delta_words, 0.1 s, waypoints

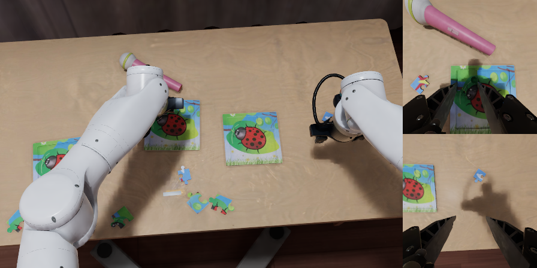R 319 988 381, 6 100 7, 100 -7 5, 57. L -113 1062 493, 1 96 28, 100 -1 0, 39. Camera 1091, 0 93 37, 100 0 0

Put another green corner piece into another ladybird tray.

R right 0 ccw 1 open 1 L left 3 down 7 near 3 tipaway 0 close 4
